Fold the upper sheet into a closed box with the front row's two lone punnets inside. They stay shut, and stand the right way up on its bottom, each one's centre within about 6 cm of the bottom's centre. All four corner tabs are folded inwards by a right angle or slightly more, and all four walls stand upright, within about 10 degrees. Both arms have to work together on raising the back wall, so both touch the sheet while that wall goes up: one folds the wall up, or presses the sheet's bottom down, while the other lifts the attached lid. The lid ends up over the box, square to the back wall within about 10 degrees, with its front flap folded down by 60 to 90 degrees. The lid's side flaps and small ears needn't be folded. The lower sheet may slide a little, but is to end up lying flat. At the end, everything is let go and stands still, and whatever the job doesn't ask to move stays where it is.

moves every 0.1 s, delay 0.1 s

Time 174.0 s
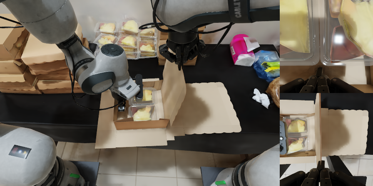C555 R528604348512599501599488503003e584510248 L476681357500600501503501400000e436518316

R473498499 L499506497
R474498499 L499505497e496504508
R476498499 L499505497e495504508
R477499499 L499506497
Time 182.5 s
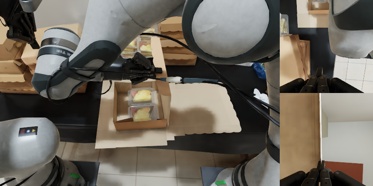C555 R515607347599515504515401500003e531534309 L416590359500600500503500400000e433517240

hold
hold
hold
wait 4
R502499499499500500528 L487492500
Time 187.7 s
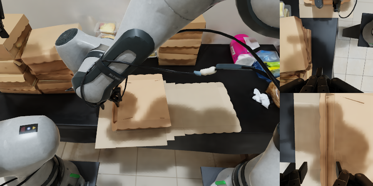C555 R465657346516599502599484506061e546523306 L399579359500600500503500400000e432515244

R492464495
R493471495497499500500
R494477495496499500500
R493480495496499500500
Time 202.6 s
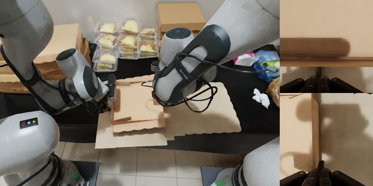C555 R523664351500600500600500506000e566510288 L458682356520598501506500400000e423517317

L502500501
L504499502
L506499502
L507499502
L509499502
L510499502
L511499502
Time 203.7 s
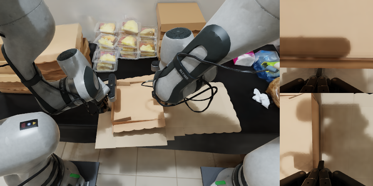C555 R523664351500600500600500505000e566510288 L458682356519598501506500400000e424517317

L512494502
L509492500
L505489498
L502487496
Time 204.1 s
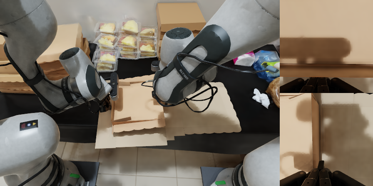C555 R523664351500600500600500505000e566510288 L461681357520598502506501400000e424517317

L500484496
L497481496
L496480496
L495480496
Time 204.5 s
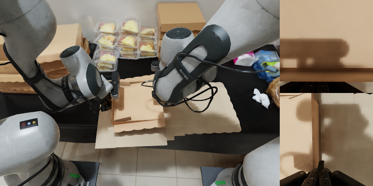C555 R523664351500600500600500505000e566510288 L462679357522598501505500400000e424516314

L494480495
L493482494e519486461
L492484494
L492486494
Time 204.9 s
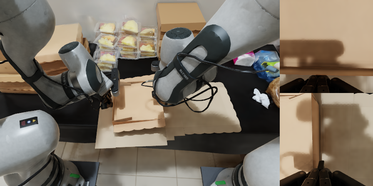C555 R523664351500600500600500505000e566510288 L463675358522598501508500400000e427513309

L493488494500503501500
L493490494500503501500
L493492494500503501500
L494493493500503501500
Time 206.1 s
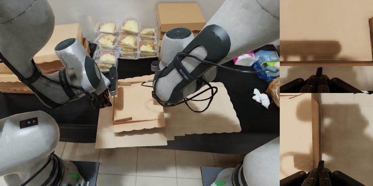C555 R523664351500600500600500505000e566510288 L461672356520598501505500400000e431511301

L502501500
L502501501
L502501501
L502501501
L502501501
L502501501
L502501501
L497497500
L492493500
L491472501500501500500
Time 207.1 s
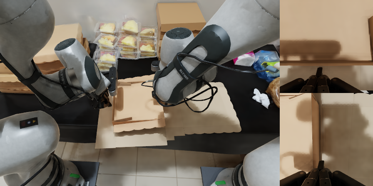C555 R523664351500600500600500505000e566510288 L461672356521598501505500400000e432511299

L492451503500503501500
L493444508500511502500
L493444511500518504500
L494455515499523505500
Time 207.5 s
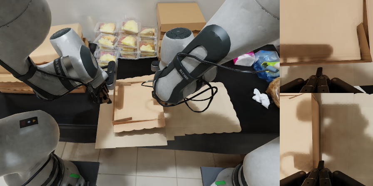C555 R523664351500600500600500505000e566510288 L462662355523597496499496400000e437509286

L497466520497525504500
L502478526496526502500
L507487530494526500500
L511494533493526498500
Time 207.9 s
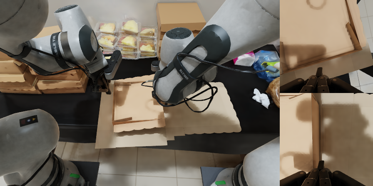C555 R523664351500600500600500505000e566510288 L463652360516598489473493404000e441509278

L516498534491527497500
L520500535491526495500
L522501537490526493500
L523501537490526492500
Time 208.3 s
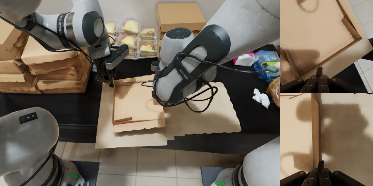C555 R523664351500600500600500505000e566510288 L467649367511597478448487415000e433510293

L522502538490525491500
L521503538490525491500
L520504538489525491500
L520506538489525491500
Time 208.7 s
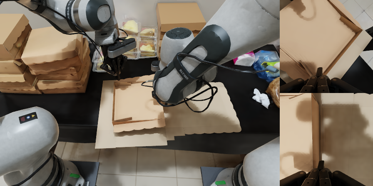C555 R523664351500600500600500505000e566510288 L473648376509594467427484434000e422515311

L520508539489525491500
L519511539489524490500
L518514539489524490500
L517516539489523489500
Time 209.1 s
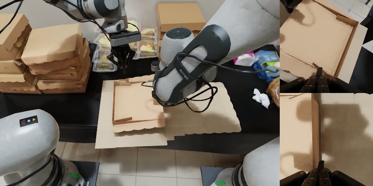C555 R523664351500600500600500505000e566510288 L479647384507589455411486456000e417525328

L516519539489523489500
L515523539490523489500
L514528538490523489500
L510541531492518492500
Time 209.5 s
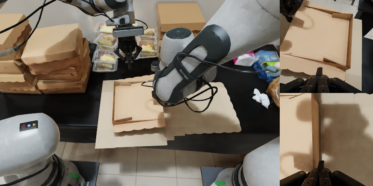C555 R523664351500600500600500505000e566510288 L485648392506583445402494481000e418539342

L507552525494512494500
L503554519495508497500
L498550514497505499500
L495544512
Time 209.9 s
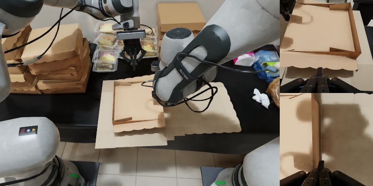C555 R523664351500600500600500505000e566510288 L490658396505579439400501493000e421553351

L493537510
L492534508501501502500
L492531505502501503500
L492530502503501503500
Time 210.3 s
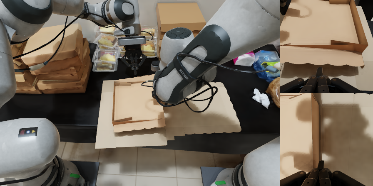C555 R523664351500600500600500505000e566510288 L490666396505577436400502494000e422559354

L493528498503501503500
L494527494503501502500
L493524490503501503500
L492522488504501503500
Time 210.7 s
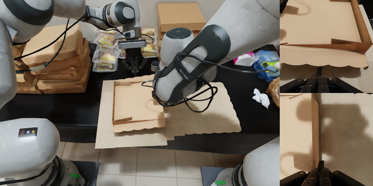C555 R523664351500600500600500505000e566510288 L491670394505577436400502495000e422560354

L490518489504500503500
L488514491504500503500
L487508495504500503500
L487504498504499503500
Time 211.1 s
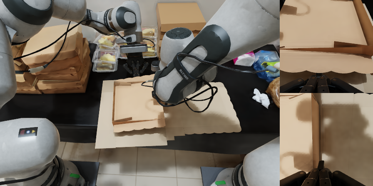C555 R523664351500600500600500505000e566510288 L492672391505577436400503496000e422560354

L488502500504499503500
L489501500503499503500
L490500500503499503500
L491500499503499503500
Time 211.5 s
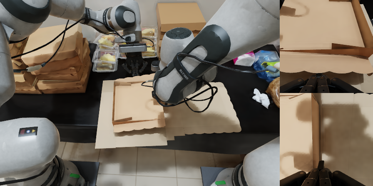C555 R523664351500600500600500505000e566510288 L491670391504577437400502496000e422558353

L491499498502499503500
L491498498502499503500
L491498498502499503500
L491499497501499503500
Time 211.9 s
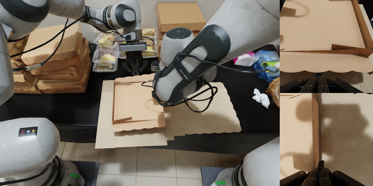C555 R523664351500600500600500505000e566510288 L491669391504578437400502497000e422557353

L490500497501498503500
L490501496501498503500
L490501496501498503500
L491502496501498503500
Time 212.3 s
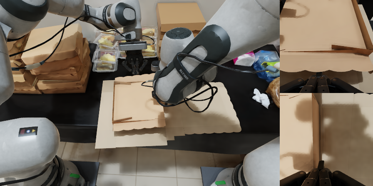C555 R523664351500600500600500505000e566510288 L491668392504578438400502497000e422556352

L491503496500498503500
L491503496500498502500
L491503496500498502500
L492503497501498502500
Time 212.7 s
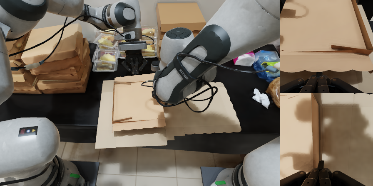C555 R523664351500600500600500505000e566510288 L490668391504578438400502497000e421556352

L495503498
L498503499
L500502500
L501502501
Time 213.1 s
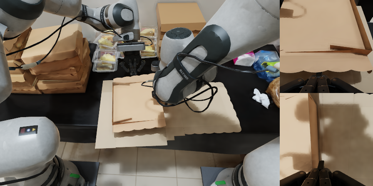C555 R523664351500600500600500505000e566510288 L488668390503578438400501495000e420554352

L501502501
L500502502
L500502502
L500501502
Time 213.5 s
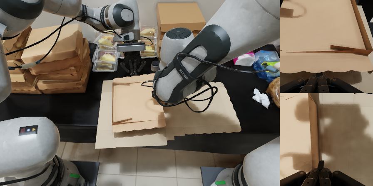C555 R523664351500600500600500505000e566510288 L488669390503579439400500495000e420554351

L500501502
L500501502
L500501502
L501501502
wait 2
L501498501
L500497502
L500495502
L500493502
L500492501
L500491500
L500491499
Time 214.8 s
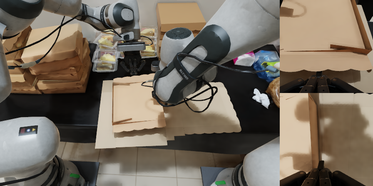C555 R523664351500600500600500505000e566510288 L488668391503580440400500495000e420553351

L501491498
L501492497
L501494497
L500495496
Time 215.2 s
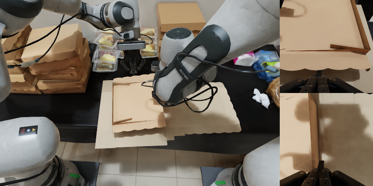C555 R523664351500600500600500505000e566510288 L488667392503580440400500495000e421552351

L500495496
L500495496
L500495496
L500496497
L500497499
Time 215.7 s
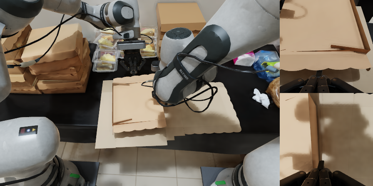C555 R523664351500600500600500506000e566510288 L488666391503579439400500495000e421552351

hold
hold
hold
hold
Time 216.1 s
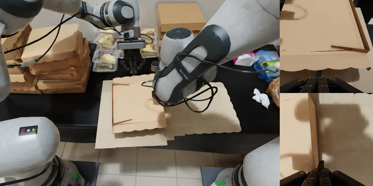C555 R523664351500600500600500506000e566510288 L488665390503579439400500495000e421552351

hold
hold
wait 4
L500501499496500500500
L501501498492500499500
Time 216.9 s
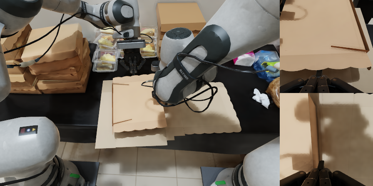C555 R523664351500600500600500506000e566510288 L488665391503579439400500495000e420552351

R499500501 L502501498488500499500
L504502499486500498500
R499500500 L505504500485501498500
R498500500 L506504500484501498500
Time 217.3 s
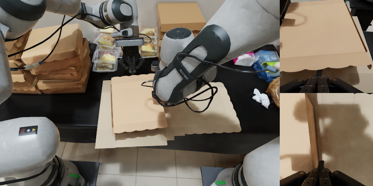C555 R523664351500600500600500506000e566510288 L487663389504572430400500495000e421557353

L506505502489500499500
L506505504494500499500
L505505504
L503503503
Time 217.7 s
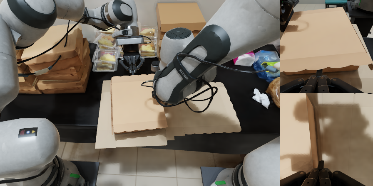C555 R523664351500600500600500506000e566510289 L488662388505563423400502494000e423564356

L503503503
L502503503
L502504502
L502505502
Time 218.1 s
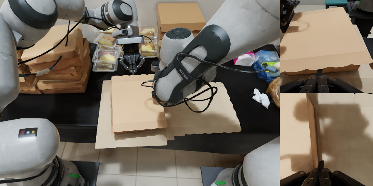C555 R523664351500600500600500506000e566510289 L488662389506563422400502494000e423565356

L502505502
L501504501
L500503501
L499502501
